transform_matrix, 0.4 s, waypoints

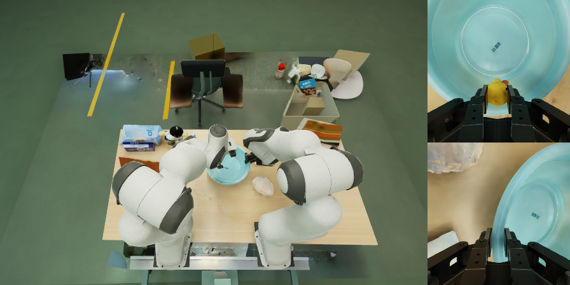R 371 -152 81, -2 38 -93, -5 92 38, 16. L 345 25 133, -1 0 -100, -97 -25 1, 23. Camera -111 44 1237, 46 0 -89, -1 -100 0
right matrix: -0.998 -0.052 -0.024 0.371 -0.057 0.924 0.379 -0.152 0.003 0.379 -0.925 0.081; gripper: 0.016
left matrix: 0.250 -0.968 -0.008 0.345 -0.968 -0.250 0.003 0.025 -0.005 0.007 -1.000 0.133; gripper: 0.023

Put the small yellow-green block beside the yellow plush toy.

right matrix: -0.998 -0.053 -0.024 0.371 -0.058 0.924 0.378 -0.152 0.002 0.379 -0.925 0.081; gripper: 0.000
left matrix: -0.040 -0.999 -0.002 0.304 -0.999 0.040 -0.001 0.119 0.001 0.002 -1.000 0.122; gripper: 0.000
